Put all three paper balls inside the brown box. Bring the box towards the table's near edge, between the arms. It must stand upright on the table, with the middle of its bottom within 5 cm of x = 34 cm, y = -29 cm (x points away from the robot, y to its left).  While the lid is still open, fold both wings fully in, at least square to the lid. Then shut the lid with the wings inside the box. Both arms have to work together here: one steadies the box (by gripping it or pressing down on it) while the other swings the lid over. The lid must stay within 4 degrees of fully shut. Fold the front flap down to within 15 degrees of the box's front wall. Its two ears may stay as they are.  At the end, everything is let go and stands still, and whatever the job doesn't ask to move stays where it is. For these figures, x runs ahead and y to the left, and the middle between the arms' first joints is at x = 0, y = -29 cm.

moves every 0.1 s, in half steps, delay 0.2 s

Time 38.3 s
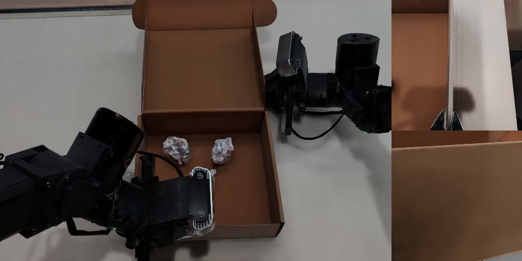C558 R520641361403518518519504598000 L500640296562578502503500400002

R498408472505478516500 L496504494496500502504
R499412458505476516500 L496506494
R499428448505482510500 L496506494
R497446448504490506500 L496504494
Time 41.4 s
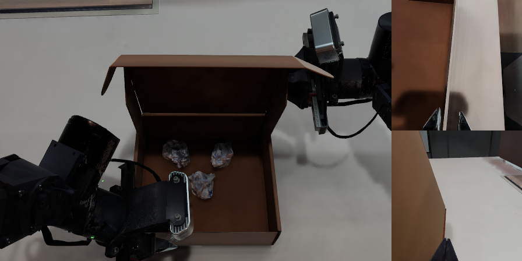C558 R521617344400506504504503600000 L492638294569573503510495401013

L468448530519494451500
L467456538519494451500
L467460544521494451500
L478466555523494455500
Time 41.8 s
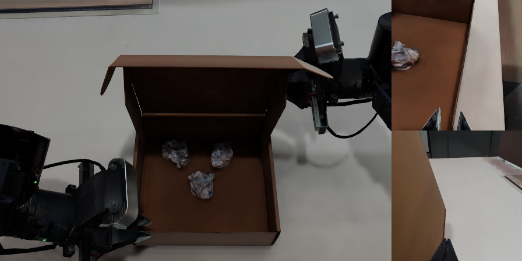C558 R521617344400506504504503600000 L484634296584553512518493402013

L490470557522494463500
L494472554522494471500
L497474548519496479500
L501476540517498483500
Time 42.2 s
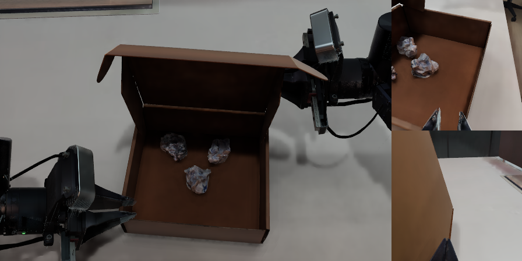C558 R521617344400506504504503600000 L480633304592533520523494403013

L504478536517498487500
L502480532515498489500
L502482528515498491500
L500482528513498491500
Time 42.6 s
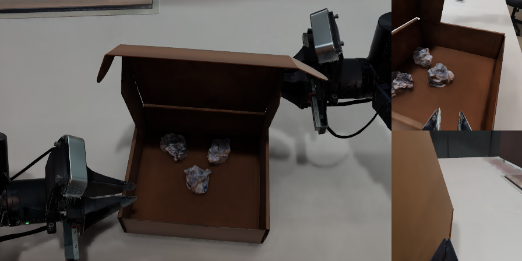C558 R521617344400506504504503600000 L480633309594525523525495403013

L500482528513498491500
L500484526513498493500
L501484520512498497500
L499484516510500499500
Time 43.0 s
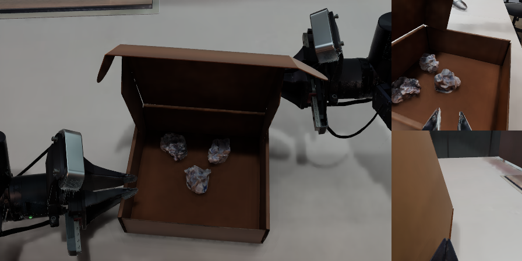C558 R521617344400506504504503600000 L480632311595519524525495403013

L499484512510500499500
L499486512510500501500
L499484512512500501500
L499486512512500501500
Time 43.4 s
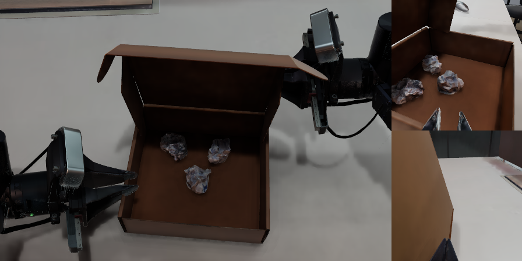C558 R521617344400506504504503600000 L480632312595519524526494404013

L501486508510500499500
L502486504508502499500
L502488502506502498500
L502492498
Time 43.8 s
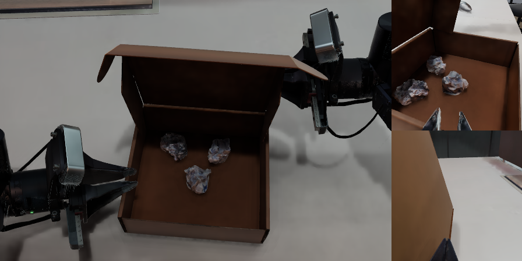C558 R521617344400506504504503600000 L480632313595519526527498404013

L502494498
L502496498
L502498498
hold
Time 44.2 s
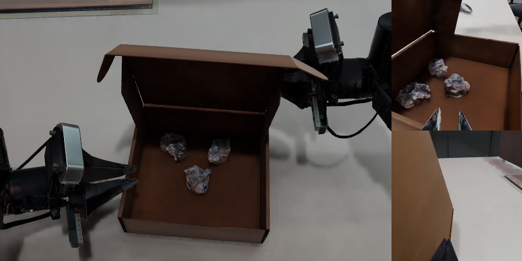C558 R521617344400506504504503600000 L480631313595518526527499404013

hold
hold
L489502513500504500487
L478504529500508500487
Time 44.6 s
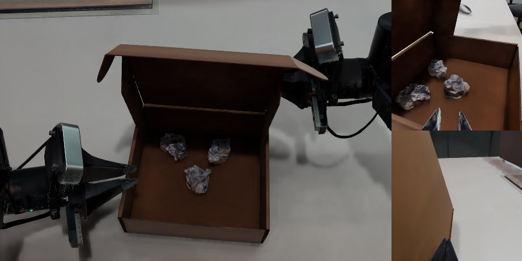C558 R521617344400506504504503600000 L480631313595518526526499404013

L482510523498506500500
L494516504
L498522498
L500528498
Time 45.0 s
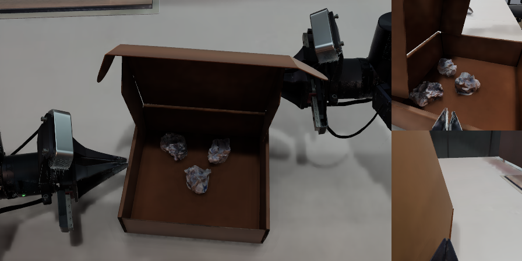C558 R521617344400506504504503600000 L476631318596517524524499403000

R497502478500510494500 L500520500
R497504454499520486500 L500514500
R492506441499518478500 L500514500
R490510439500512474500 L500514502496498504500
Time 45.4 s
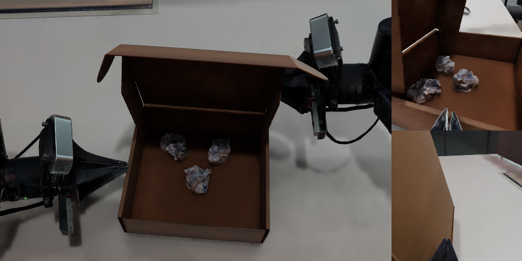C558 R521618340401510510511504599000 L477633318596516522522500403000

R490530441496506468500 L500514502496496504500
R492542445494502466500 L498514502496496504500
R495552452492500465500 L498514502496496504500
R495558454492498465500 L500512500496498504500
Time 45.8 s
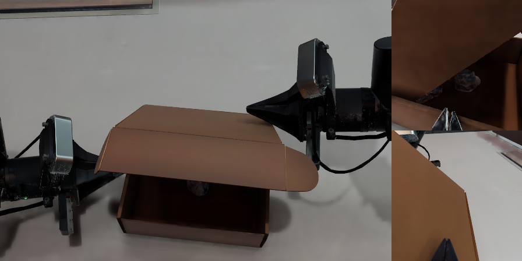C558 R519621330406529516517502599000 L477633317596515522522501402000

R496562464494498468500 L500512500
R496564472494500472500 L500510500
R489528461493514478500 L500510500
R479496449493528484500 L498510500
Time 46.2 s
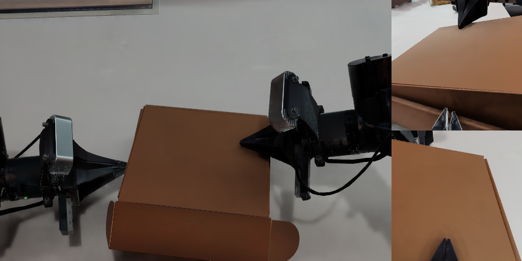C558 R518631323413548514516501599000 L477633317596516521521501402000

R472482440491536485500 L498510500
R471480448493542487500 L500510500
R471488450493544489500 L500510500
R471496450491544489500 L500510500496496502500
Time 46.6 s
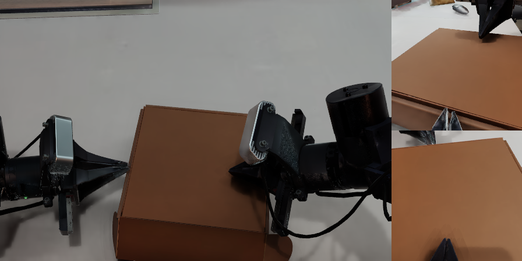C558 R513630311424559526533501594000 L477633317596516521521501402000

R471500448491544491500 L500510500496496502500
R473500448491546489500 L500510500496496502500
R476504446489546489500 L498510500494498502500
R478502446489546489500 L500510500494498502500
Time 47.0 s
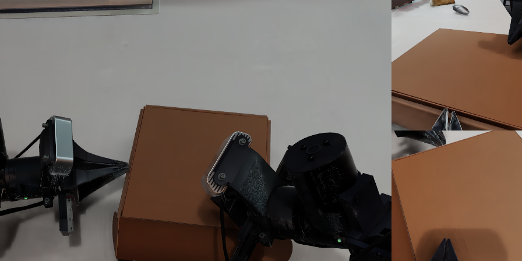C558 R506630300438567541555500583000 L477633317596515522522502402000

R479510449492536493500 L500510500494498502500
R483524449494526496500 L500510500
R491532461496516498500 L498510500
R496528474500510500500 L500510500
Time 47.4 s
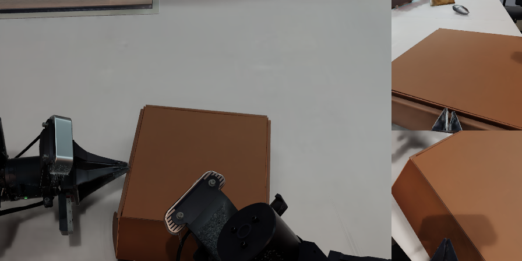C558 R501632289451572549570499571000 L477633317597515521521501402000

R498528494500506502500 L500510500496496504500
R499526512502504504500 L498510500
R500532530 L500510500
R501538544 L500510500
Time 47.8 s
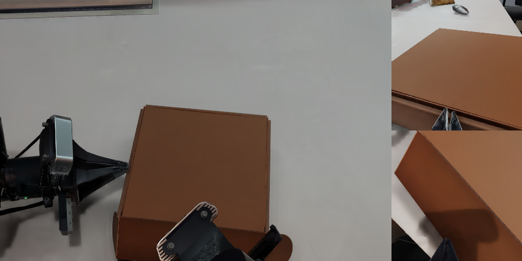C558 R500638285454573550572498569000 L477633317596515521521501402000

R501530546 L498510500
R499518542 L500510500
R496506530 L500510500
R497498522 L498510500
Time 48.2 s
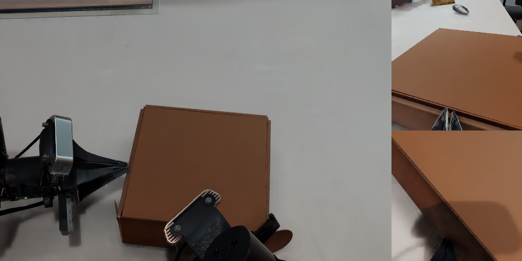C558 R502645293454573550573499568000 L477633317596515521521501402000

R495494514 L498510500
R497492514 L500510500
R498492506504504502500 L500510500
R498492500504504502500 L498510500
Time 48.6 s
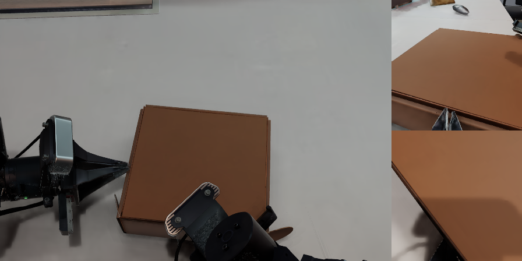C558 R501646294453574548572500570000 L477633317596515521522501402000

R505482484504504502500 L494494502
R514472469 L490476501
R522458467 L486462501
R530452474 L486448501
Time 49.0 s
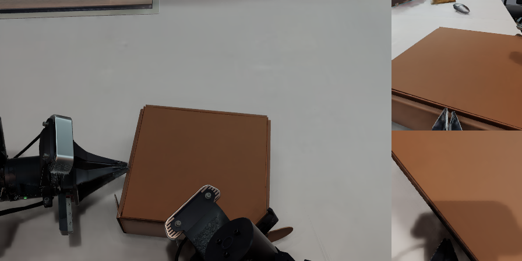C558 R502643291453573550572499570000 L476633317596519523524497403000

R527458486 L490444503508506495500
R525472492 L494452502510506495500
R518480495 L496460496509506493500
R512478497 L498460498511508493500
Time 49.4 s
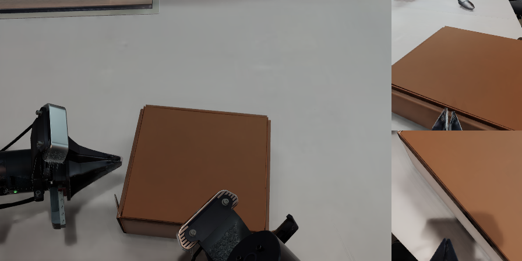C558 R506635288453573550572499569000 L474629318595522524526495403000

R508480499 L498460498511508493500
R508482501 L500462496511508493500
R506482500 L500460498511508493500
R506482498 L500460498511508493500
